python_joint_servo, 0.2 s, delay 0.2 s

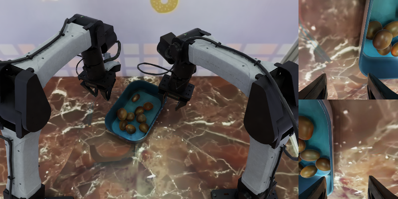R joints 30 111 94 -76 -13 54, 289 -98 114, -14 17 -98, -42 -90 -10, 47. L joints -26 123 114 -90 5 0, 331 132 120, -19 -1 -98, -43 -90 9, 45. Camera -81 -6 709, 55 -3 -83, -4 -100 1
right.servo_j([0.528, 1.929, 1.643, -1.319, -0.221, 0.948])
right.gripper.move(0.047)
left.servo_j([-0.456, 2.147, 1.984, -1.571, 0.090, 0.008])
left.gripper.move(0.045)

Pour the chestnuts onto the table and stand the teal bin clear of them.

right.servo_j([0.543, 1.984, 1.682, -1.298, -0.319, 1.037])
right.gripper.move(0.042)
left.servo_j([-0.476, 2.244, 2.095, -1.613, 0.143, 0.057])
left.gripper.move(0.041)
